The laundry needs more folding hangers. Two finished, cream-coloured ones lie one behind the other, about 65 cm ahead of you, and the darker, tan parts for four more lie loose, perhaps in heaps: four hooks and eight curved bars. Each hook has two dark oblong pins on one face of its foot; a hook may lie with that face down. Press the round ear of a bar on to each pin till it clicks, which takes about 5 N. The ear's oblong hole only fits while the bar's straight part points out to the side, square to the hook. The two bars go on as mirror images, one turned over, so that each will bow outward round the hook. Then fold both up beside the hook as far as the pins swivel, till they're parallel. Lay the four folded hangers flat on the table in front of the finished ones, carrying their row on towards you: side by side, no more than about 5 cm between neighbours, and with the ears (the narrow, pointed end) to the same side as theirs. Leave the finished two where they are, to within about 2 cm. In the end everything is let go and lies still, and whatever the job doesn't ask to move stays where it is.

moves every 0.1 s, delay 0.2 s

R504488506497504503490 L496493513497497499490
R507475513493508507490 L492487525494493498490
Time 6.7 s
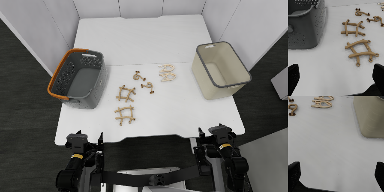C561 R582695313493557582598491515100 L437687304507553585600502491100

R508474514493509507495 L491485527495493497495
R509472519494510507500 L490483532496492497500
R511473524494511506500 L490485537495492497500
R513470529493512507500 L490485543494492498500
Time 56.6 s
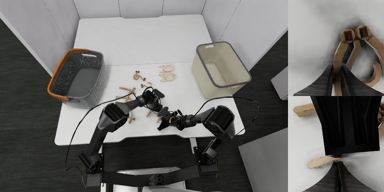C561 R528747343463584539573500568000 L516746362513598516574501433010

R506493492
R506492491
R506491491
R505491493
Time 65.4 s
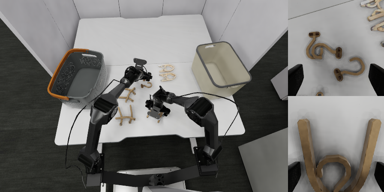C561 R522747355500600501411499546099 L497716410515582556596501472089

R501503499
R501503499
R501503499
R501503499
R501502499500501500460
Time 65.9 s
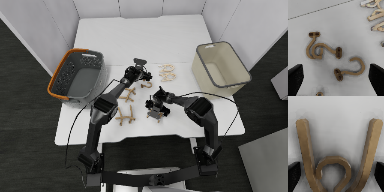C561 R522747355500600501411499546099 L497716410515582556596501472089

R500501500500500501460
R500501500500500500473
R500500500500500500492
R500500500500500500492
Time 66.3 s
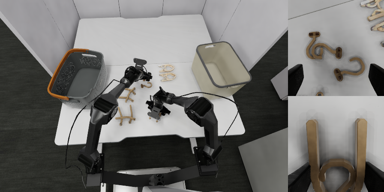C561 R522748354500600501412499547067 L497716410515582556596501472089

R500500500500500500492
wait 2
R500487500
R500474501
R504461511501506501490
R507451521502511502490
R511455531503517503490
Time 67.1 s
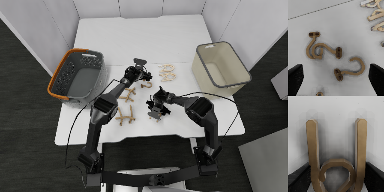C561 R523746354501600501412500547067 L497716410515582556596501472089

R515463536504521503490
R512475526503516502490
R513479527503517502490
R515480531503519502490
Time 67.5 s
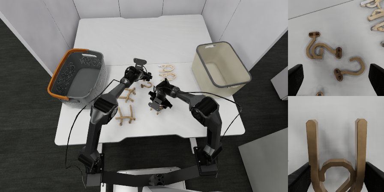C561 R525735363499600504421497562067 L497716410515582556596501472089

R511483525503515502490
R514487528503516502490
R517490531502518502490
R519491537503522502490
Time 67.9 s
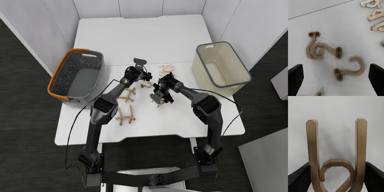C561 R529730372497600507434493575067 L497716410515582556596501472089

R522492540503524502490
R522494539504524502490
R522497539504524503490
R523501539504524503490
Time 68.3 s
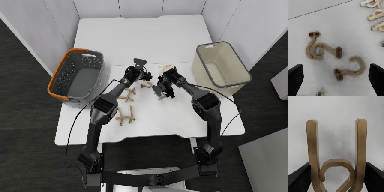C561 R534730384497599511453489587067 L497716410515582556596501472089

R523503539504524503490
R516500527503517502490
R514506524503515502490
R513510523503514502490
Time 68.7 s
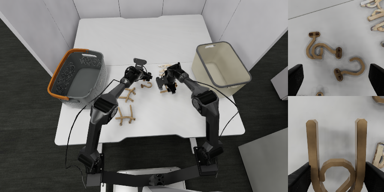C561 R541732396498599514477486596067 L497716410515582556596501472089

R511511522503512502490
R507512517503508501490
R505511513504505501490
R502509510504503501490
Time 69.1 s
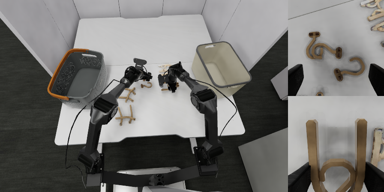C561 R545738401500599515491485599067 L497716410515582556596501472089

R501506507503502501490
R500506504
R500505503
R500505503
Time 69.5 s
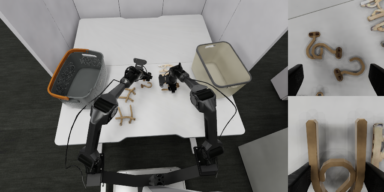C561 R546742403499599517494483598067 L497716410515582556596501472089

R500505503
R500505503
R501505503
R501502503
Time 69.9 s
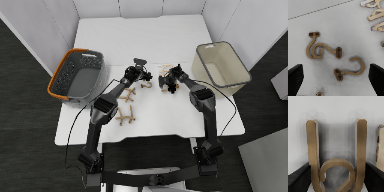C561 R546745403499599517494483598067 L497716410515582556596501472089

R501499503
R500498503
R500498503
R500498503
R500498503
R500498503
R500498502
R500498502
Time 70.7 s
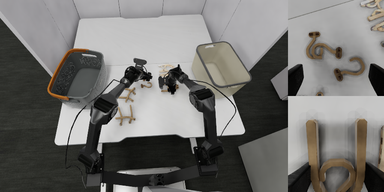C561 R546746403499599517494483598067 L497716410515582556596501472089

hold
hold
hold
R500499499500500500517
R500499499500500500517
